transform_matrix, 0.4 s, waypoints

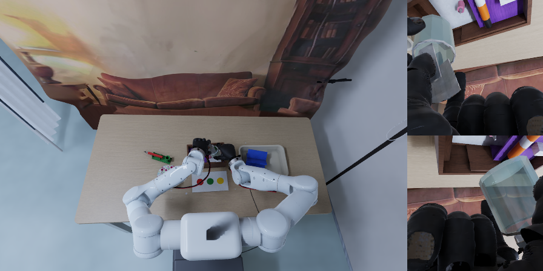R 497 -84 152, 23 78 -59, -97 20 -11, 55, tips -7 -110 196, 0 -178 198, -5 -135 119, 4 -134 105, 26 -135 103. L 487 -23 225, 8 -60 -80, 99 12 1, 35, tips 11 128 194, 17 176 191, -2 143 106, 14 142 90, 39 133 86. Camera -103 27 1410, 50 -2 -87, -4 -100 0
right matrix: -0.035 -0.973 0.230 0.497 -0.595 0.205 0.777 -0.084 -0.803 -0.110 -0.586 0.152; gripper: 0.055; thumb: -0.007 -0.110 0.196; index: 0.000 -0.178 0.198; middle: -0.005 -0.135 0.119; ring: 0.004 -0.134 0.105; little: 0.026 -0.135 0.103
left matrix: -0.095 0.992 0.078 0.487 0.794 0.122 -0.595 -0.023 -0.600 0.005 -0.800 0.225; gripper: 0.035; thumb: 0.011 0.128 0.194; index: 0.017 0.176 0.191; middle: -0.002 0.143 0.106; ring: 0.014 0.142 0.090; little: 0.039 0.133 0.086

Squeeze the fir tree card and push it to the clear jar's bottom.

right matrix: -0.036 -0.972 0.230 0.496 -0.594 0.206 0.778 -0.084 -0.804 -0.109 -0.585 0.152; gripper: 0.042; middle: -0.006 -0.136 0.119
left matrix: -0.097 0.992 0.077 0.487 0.796 0.124 -0.593 -0.020 -0.598 0.004 -0.802 0.217; gripper: 0.030; index: 0.016 0.176 0.191
